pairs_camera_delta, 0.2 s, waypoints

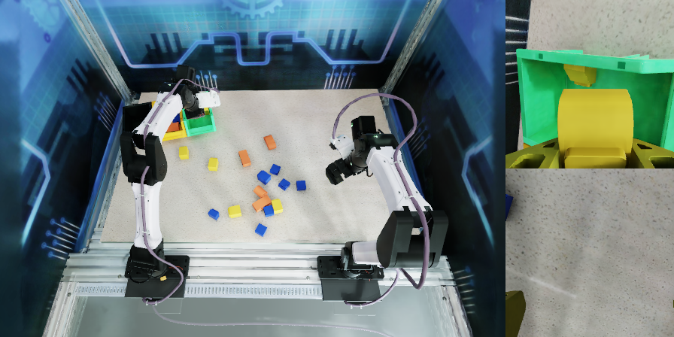R 302 6 901, 0 25 97, 88 -46 12, 88. L -209 -234 1068, 9 -4 100, 25 97 1, 31. Camera 943, -3 -49 -87

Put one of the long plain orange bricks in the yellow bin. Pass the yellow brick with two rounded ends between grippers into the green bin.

R: position x=+9 y=+1 z=-4 rotation rx=-0.1 ry=+1.8 rz=-0.4 grip=+1 | L: position x=-5 y=+3 z=+5 rotation rx=-0.7 ry=+0.1 rz=+0.3 grip=-17
